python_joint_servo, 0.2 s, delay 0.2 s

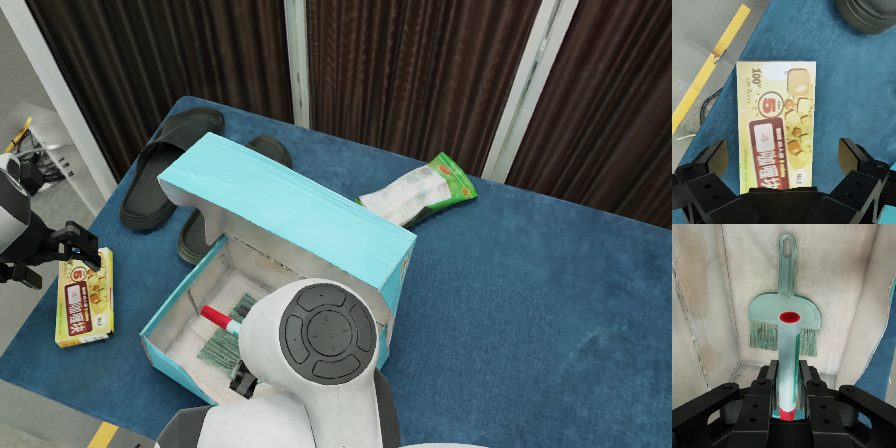R joints 25 3 31 -148 18 175 86, 314 186 169, 19 37 -91, -98 9 -17, 15. L joints 7 8 34 -150 -36 151 -9, 314 523 71, 12 -17 -98, 60 -77 20, 85. Camera 109 -9 859, 48 23 -84, 43 -90 0
right.servo_j([0.428, 0.050, 0.546, -2.588, 0.320, 3.055, 1.502])
right.gripper.move(0.015)
left.servo_j([0.124, 0.144, 0.600, -2.617, -0.622, 2.634, -0.161])
left.gripper.move(0.085)

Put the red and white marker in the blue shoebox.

right.servo_j([0.502, 0.136, 0.468, -2.517, 0.194, 3.088, 1.623])
right.gripper.move(0.000)
